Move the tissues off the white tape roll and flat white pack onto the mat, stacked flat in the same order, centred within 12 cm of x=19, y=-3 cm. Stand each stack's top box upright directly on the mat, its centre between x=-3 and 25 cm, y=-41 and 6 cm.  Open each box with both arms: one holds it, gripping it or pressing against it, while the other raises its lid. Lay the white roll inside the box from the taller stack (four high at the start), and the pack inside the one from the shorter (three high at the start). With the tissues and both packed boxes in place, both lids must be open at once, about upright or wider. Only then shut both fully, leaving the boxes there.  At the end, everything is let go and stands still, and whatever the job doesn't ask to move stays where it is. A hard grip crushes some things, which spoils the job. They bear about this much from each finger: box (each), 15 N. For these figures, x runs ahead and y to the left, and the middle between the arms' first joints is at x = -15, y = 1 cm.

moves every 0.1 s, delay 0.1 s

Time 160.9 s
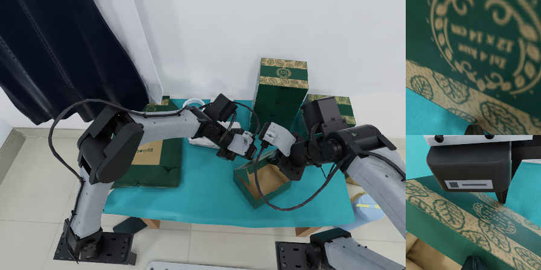C557 R537646322454584528549498587000 L531670337573564475449526418000

R506495492494501497500 L485500519501498503500
R506490491495501497500 L483492524503498501500
R511494486497501497500 L477481526511495499500
R516502480497501497500 L470471530518492498500
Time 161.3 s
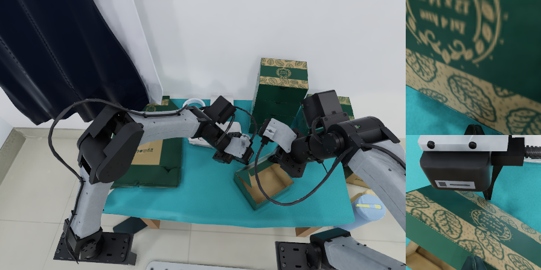C557 R537642321454585526549500587000 L527672333569566469446518418000

R517510478498501498500 L467467518522490497500
R516517478498500498500 L469468508524488498500
R513525477495499497500 L471478501521488500500
R511528478494499497500 L477488494518486502500
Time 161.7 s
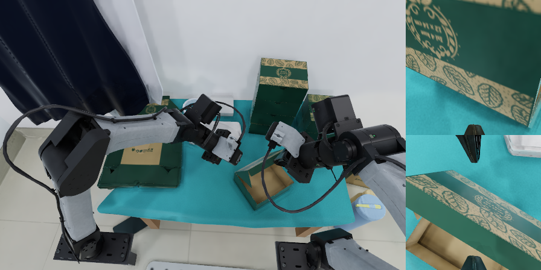C557 R541641318455584529550497586000 L519662331574565483451536421000

R511529479494499498500 L483493489517485502500
R511530480494499498500 L484495486516483501500
R510529482495499498500 L489496488516481500500
R509529482496499499500 L492498489516479499500
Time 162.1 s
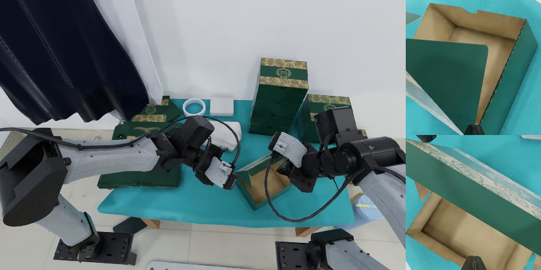C557 R543647314455585528550498586000 L516659317577564495455549426000

R509528482496499499500 L494500492516478499500
R507526484495499499500 L498504498515476499500
R504524487495499498500 L501504506515475497500
R504522488495499498500 L502505512514476497500
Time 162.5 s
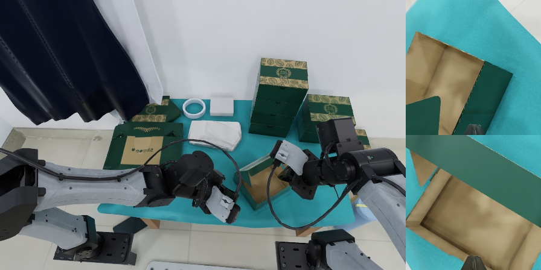C557 R544651312455585528550498587000 L517660302580560509462561430000

R504521488495500498500 L499504518512477498500
R505518488495500498500 L501506524510478499500
R505516488495500498500 L502509527509479500500
R505515488495500498500 L502512527508481501500
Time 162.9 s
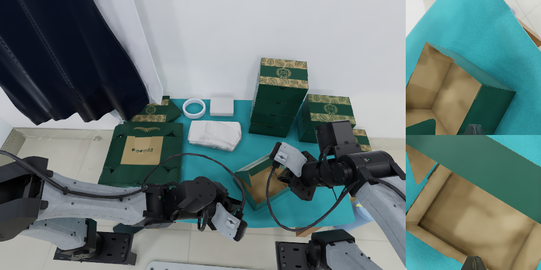C557 R544653312455585528550498587000 L520660297582554521472569433000

R504515488495500498500 L501511527508483500500
R504515488494500498500 L501508526508484500500
R505515489494500498500 L500509525507485500500
R504511491496500499500 L500509524507485500500
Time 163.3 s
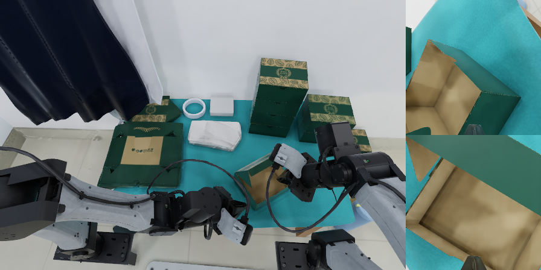C557 R544655311455585527550499587000 L522662297581551528477572435000

R503508493497500499500 L499508525506485500500
R502504495 L497507526505486501500
R501502498 L495504527505487501500
L496502526504488501500
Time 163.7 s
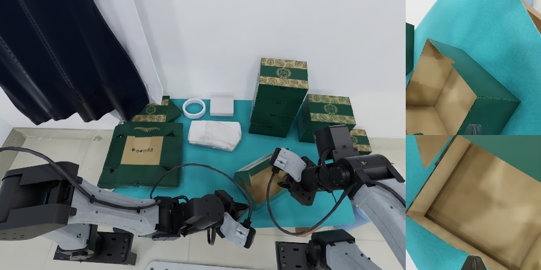C557 R545657309456586525549501587000 L524664297581550532480574436000

L496502525504489501500
L496502524504490501500
L497501521503491500500
L498498517503493500500
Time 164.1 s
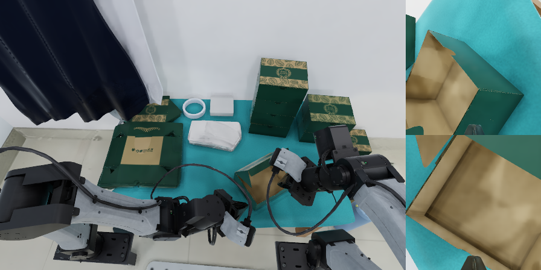C557 R545657309456586524550501587000 L523665299579550536481575437000

L499498513502495500500
L501497507501497499500
L502497503
L503496501
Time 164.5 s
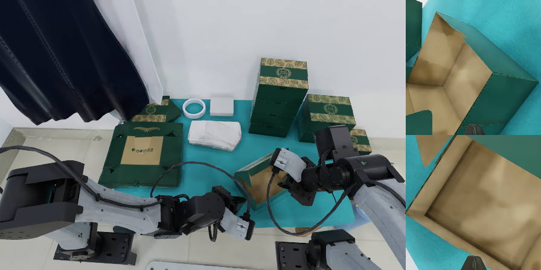C557 R545657309456586524550501587000 L522665302576550541484576437000

L503496500
L503496500
L503496499
L502497499
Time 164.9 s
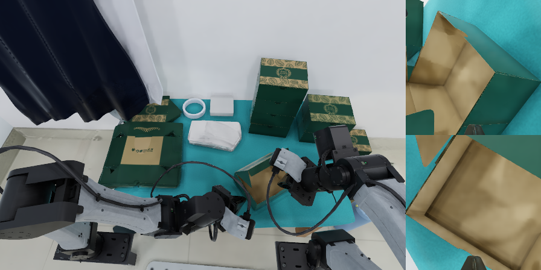C557 R545657309456586524550501587000 L522665302576549542485576437000

L501499499
L501499499
hold
hold
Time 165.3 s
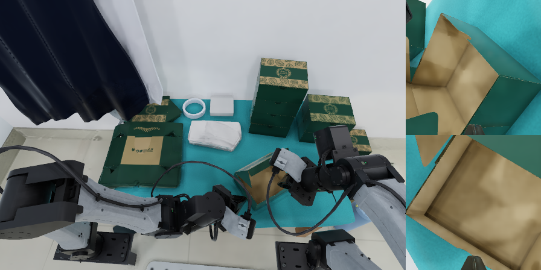C557 R545657309456586524550501587000 L523664303577549542485577437000

hold
R498501503 L510504504
R496503506 L519507509
R494505510 L522507512
R493505511 L519505510
R492507510 L514509506
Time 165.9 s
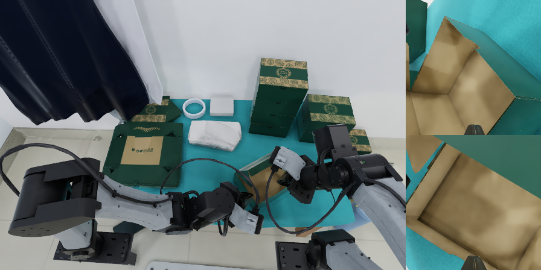C557 R545657312456586526550499587000 L528665306576548543487576437000

R492506510 L509518503
R493503508 L503521500501502503500
R495499505 L500519499501502504500
R492487511 L499509499
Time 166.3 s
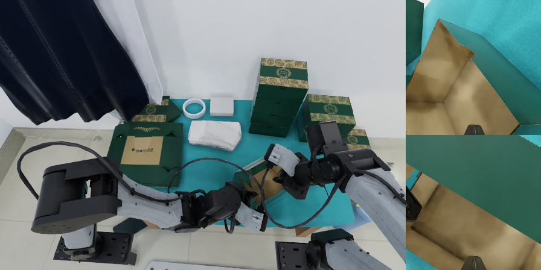C557 R543660314456587524550501587000 L532669307577548543488576436000

R488476519 L499508499501502502500
R483465529501500499500 L498508499501502502500
R480461534501500497500 L498508499501502503500
R483469530500501496500 L497508498501502503500
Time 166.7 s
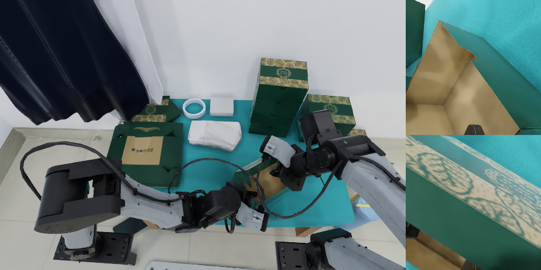C557 R540655318458588521549503587000 L532669308577547543488576436000

R482475532500502495500 L497507498501502503500
R481478535500502495500 L497507498500502503500
R482481533501502496500 L497507499
R481486534500502495500 L497507499
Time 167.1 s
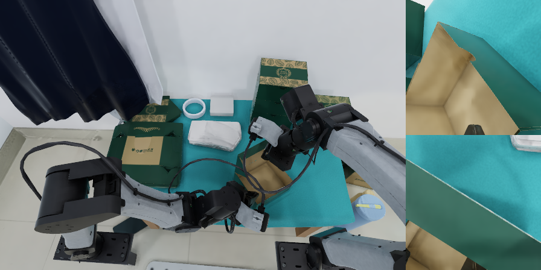C557 R535649328463591518549503587000 L532669307577547542487577437000

R478489536500501495500 L497506499
R478492536500501495500 L497506499
R482496530500501496500 L497506499
R487495522501501498500 L497506499
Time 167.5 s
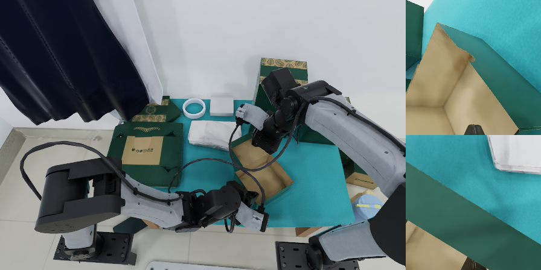C557 R529649337468594515549503587000 L532669307578547542487577437000

R489495518 L497506499
R491493512 L497505499
R491492509 L497505499
R494490504503500500500 L498497499
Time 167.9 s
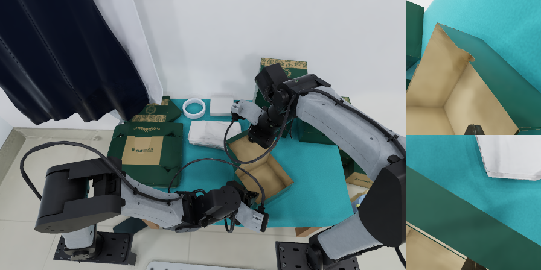C557 R528650341470594514550503586000 L532669307578547542486577437000

R497489500503500500500 L498489499
R502483495503500500500 L499478499
R505476491503500501500 L500470500
R508467489504500502500 L499463500501499496500
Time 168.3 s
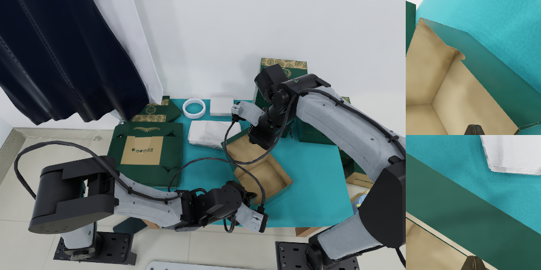C557 R529650339472595512550504586000 L531670307575553540481575436000

R509462491505499502500 L499457499502498494500
R505468499506499503500 L503456501503498491500
R499476505507499503500 L507456502503498489500
R496484506506498503500 L508462502503498489500
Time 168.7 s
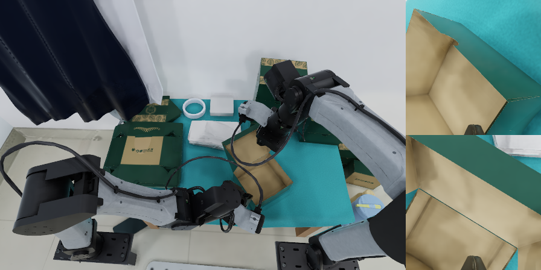C557 R532644334472595512551504586000 L528669306572557539477573435000

R496486505505498502500 L508465501503498490500
R496486505505498502500 L508465501503498490500
R496486505505499502500 L508465502503498490500
R496487504504499502500 L507469503502498491500
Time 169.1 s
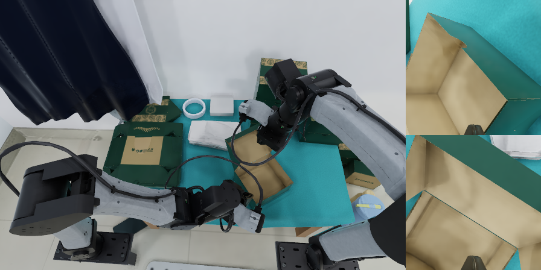C557 R532642335472595513550503586000 L528666306573555539479574436000

R497491503503499502500 L506477502502498493500
R498496501 L505487501501499496500
L504492500
L504494500
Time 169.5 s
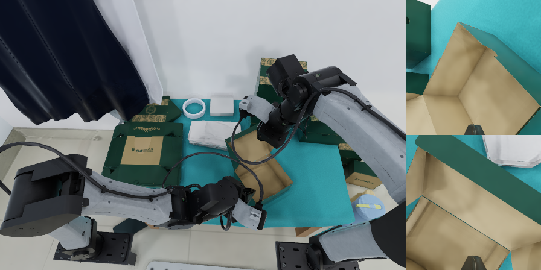C557 R532640336470594516550501587000 L529661307576551542484576437000

L503495499
L502497499
hold
hold
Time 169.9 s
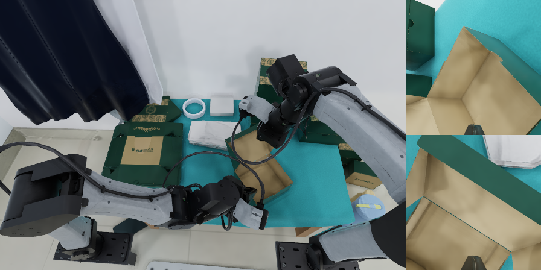C557 R532640336470594516550501587000 L529660307576550542485576437000

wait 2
R495496510502507504540 L489501490500500500530
R490492519503513507540 L479501481500500500530
R483491525503520510540 L468505474500500501518
R477492526502524511540 L462514474500499503500
R472499526499526510540 L471518486500498504500
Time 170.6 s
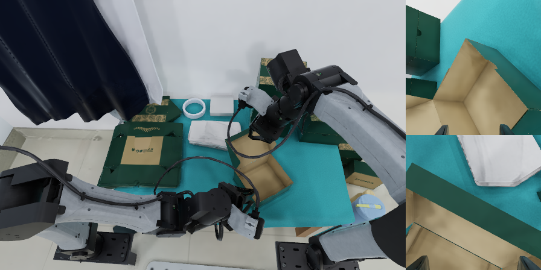C557 R528636342465590526559499581060 L525655300579546540487577438030

R470506526497527508529 L481518496500497505500
R472515529497530506514 L487517503500497505500
R475520531497531504500 L488517502500498505500
R480525533497532501500 L489517501500499505500
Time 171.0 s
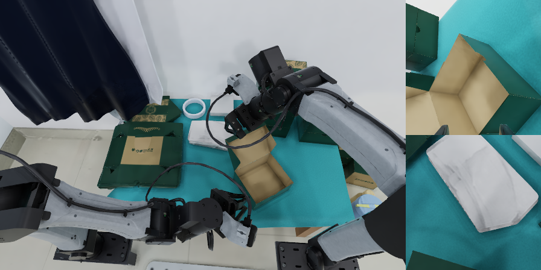C557 R517635350462585536575505566098 L522655297579546541488577438030

R484528536498532500500 L489517500500500505500
R491523529499526499500 L492514500500500504500
R495524530500524498500 L495509500
R495525534501524498500 L497505500
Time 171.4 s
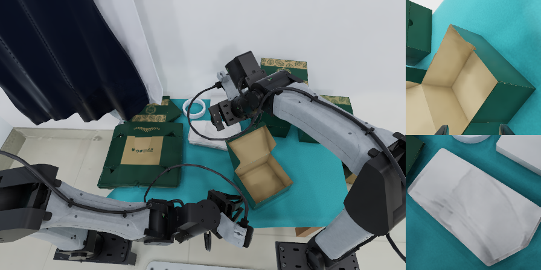C557 R511642359470585543588508546098 L520658297577548542486577437030

R494526533502522497500 L499504500
R497532533501521496500 L499503500
R499532535502521496500
R500532539502521496500
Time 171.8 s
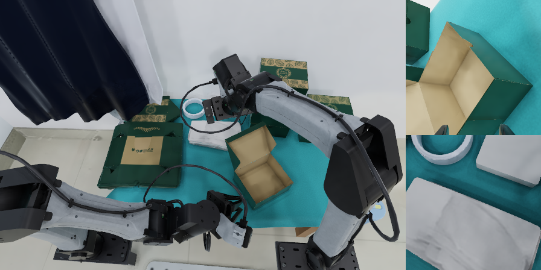C557 R508649369479584549595507529098 L519659297577549542486577437030

R503535538502521496500
R505536538503520496500
R508535537503519496500
R509527527502515496500
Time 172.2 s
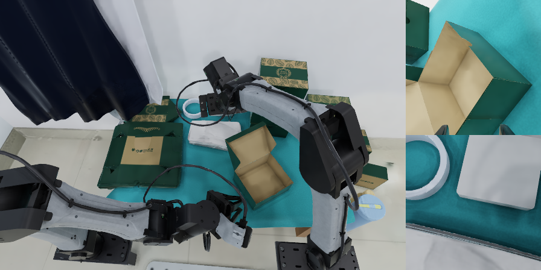C557 R507658380489584554599505513098 L519659297577549542485577437030

R510524525502513496500
R511521525502513496500
R511523526502512496500
R511523520501511496500
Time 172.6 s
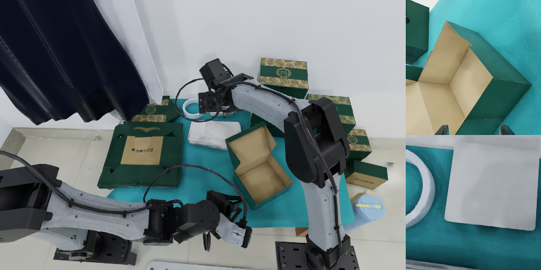C557 R507663387495583555600503504098 L519659297577549542485577437030

R510523515501508497500
R509520514501506497500
R509520513501505497500
R509519510500505497500
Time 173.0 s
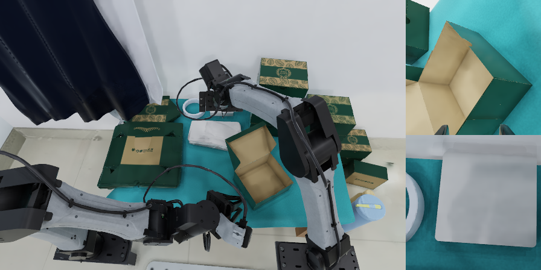C557 R508667391497583556600503500098 L519659297577549542486577437030

R508519509500505497500
R507518509500504497500
R507519511501504497500
R507520511500504497500
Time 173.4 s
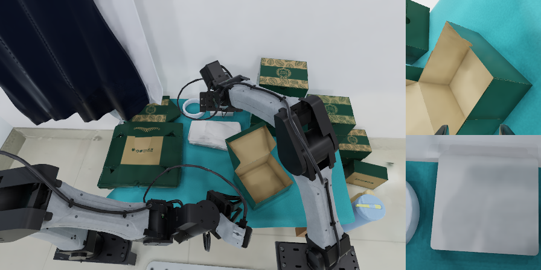C557 R508669392498582557600503500098 L519659297577549542486577437030

R508519509500504497500
R507516507500504497500
R507514505500504497500
R507514505500504496500
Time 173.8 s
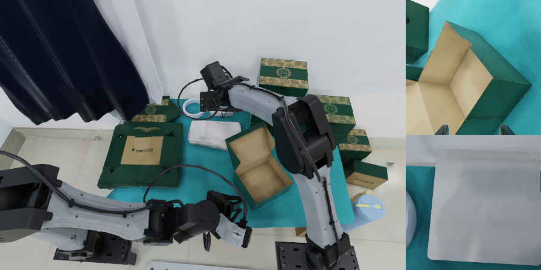C557 R508670394498582557600503499098 L519659297577549542485577437030

R507514505500504496500
R507514505500504497500
R506512503499503497500
R505507502
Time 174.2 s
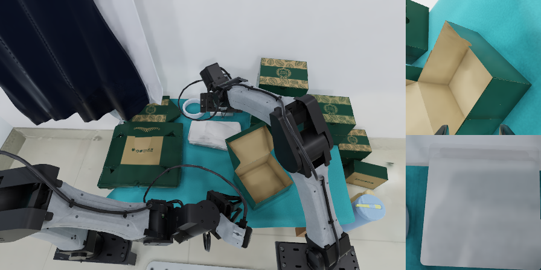C557 R509673394500582557600501498098 L519659297577549542485577437030

R503501502
hold
hold
hold
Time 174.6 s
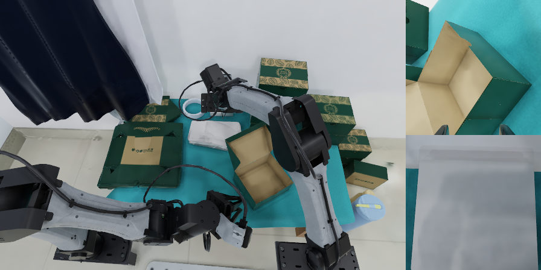C557 R510673395502582557600500496098 L519659297577549542485577437030

R500502498
R500502498
R500501499
R500501499
R500501499
hold
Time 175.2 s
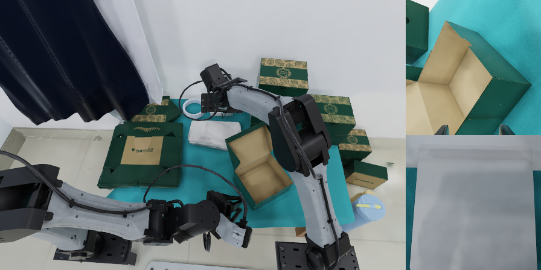C557 R510673395503582557600500496098 L519659297577549542485577437030

R501505501500501500500
R502509502
R502513506
R502515509
R501514510
R500510511
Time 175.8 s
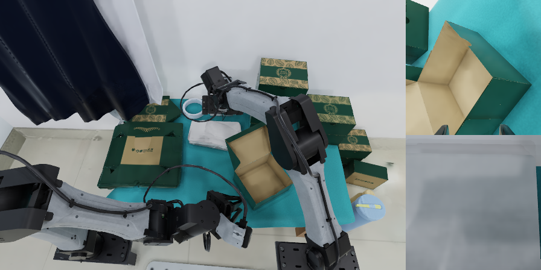C557 R511678396504583555600499494098 L519659297577549542485577437030

R498504509
R497502508
R497503508
R497503508
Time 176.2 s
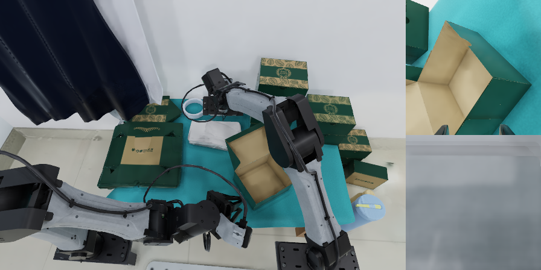C557 R512681398504583555600499494098 L519659297577549542485577437030

R498505508
R498505508
R498504507
R497501505
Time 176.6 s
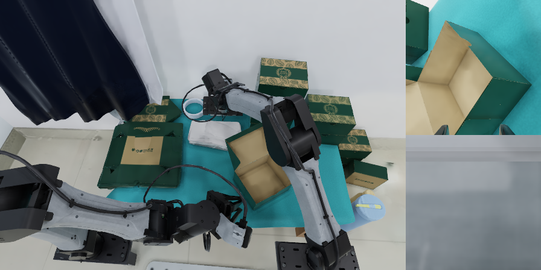C557 R512683400505583555600499493098 L519659297577549542485577437030

R497499504
R497498503
R497498503
R497498503
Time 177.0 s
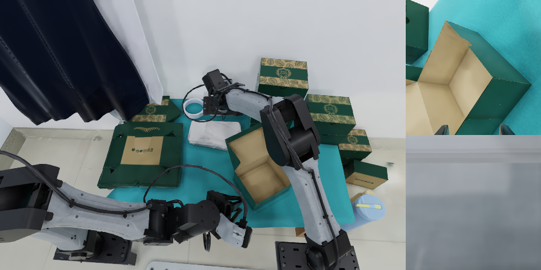C557 R512684400505583556600499493098 L519659297577549542485577437030

R497499502
R498499501
hold
hold
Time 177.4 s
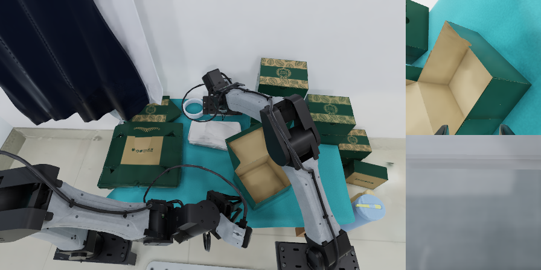C557 R511683401504582556600500494098 L519659297577549542485577437030

hold
hold
R500501500500501500495
R500500500500501500495
R500500500500501500493
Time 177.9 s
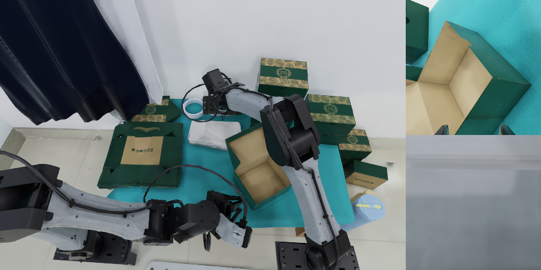C557 R511683401503582556600500495095 L519659297577549542485577437030

R500500500500501500493
R500500500500501500493
R500501500500501500493
R500501500500501500493
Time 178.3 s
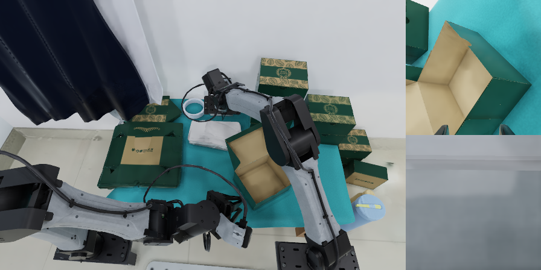C557 R511683401503582557600500495085 L519659297577549542485577437030

R500501499500501500494
R500500499
R501500499
hold
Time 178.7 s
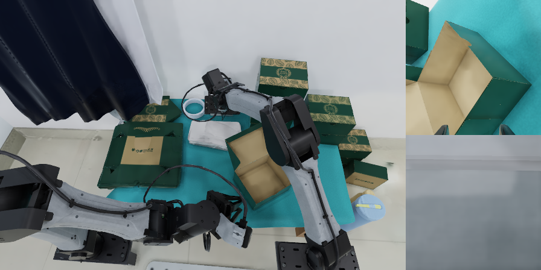C557 R511683401503582557600500494083 L519659297577549542485577437030

R500501499500500500506
hold
R501495499
R501490498
R500482497
R500474496
R500464496
R499455496
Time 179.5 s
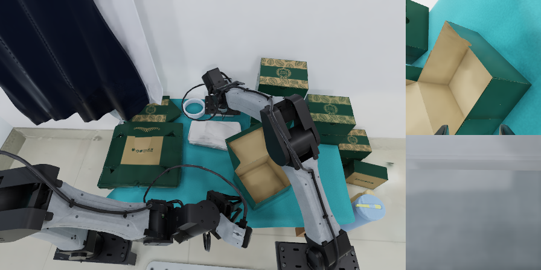C557 R512683400505584554600499493083 L519659297577549542485577437030

R494443493504500500500
R486432492507500500500
R483419484510500499500
R485431487511499501500
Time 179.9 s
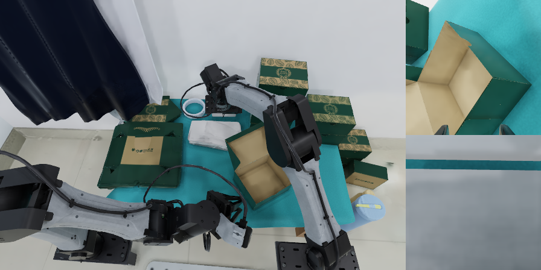C557 R512676395509586550600494493083 L519659297577549542485577437030

R490428482511500500500
R500431472508501498500
R506431460507501497500
R508430454507500498500
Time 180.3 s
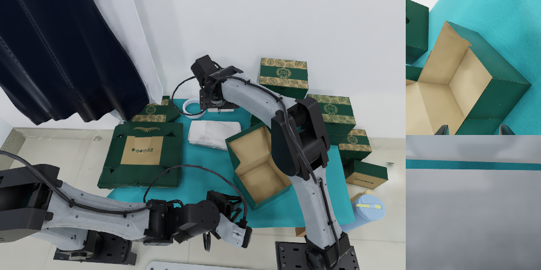C557 R509660388511583554599491493083 L519659297577549542485577437030

R513434449506500498500
R518443448503497497500
R520450446500495497500
R520459450498493497500
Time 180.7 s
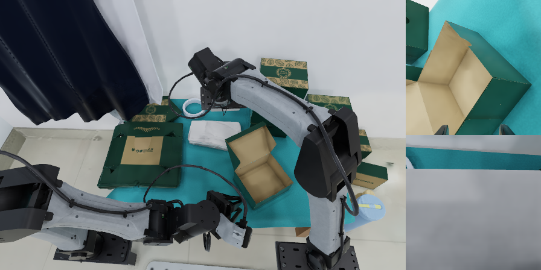C557 R512641372512582556599489495083 L519659297577549542485577437030

R518465455499493498500
R517471458498492498500
R517477456497491498500
R516479456496490499500
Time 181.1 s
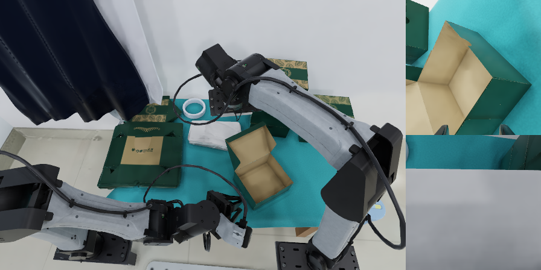C557 R518631359512583555599486500083 L519659297577549542485577437030

R517480454496489499500
R517483454495489500500
R518486453495488500500
R519489453494488501500
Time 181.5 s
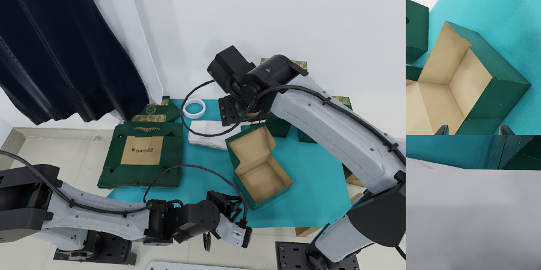C557 R524625347509585552599485508083 L519659297577549542485577437030

R512494465496490500500
R512500466495490501500
R515508462494489500500
R520510455492487500500
